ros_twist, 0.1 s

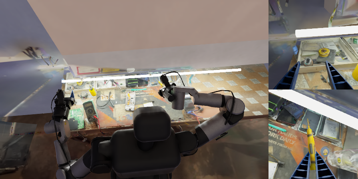R 404 -194 118, 63 8 -77, 34 -92 19, 10. L 434 476 130, 96 -1 -27, -3 -100 -5, 52. Camera -122 40 1145, 46 -2 -89, -9 -100 -2

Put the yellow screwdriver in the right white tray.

right_twist: {linear: {x: 0.016, y: 0.024, z: -0.006}, angular: {x: 0.00, y: 0.00, z: 0.00}}
right_gripper: {position: 0.000}
left_twist: {linear: {x: 0.000, y: 0.000, z: 0.000}, angular: {x: 0.00, y: 0.00, z: 0.00}}
left_gripper: {position: 0.052}
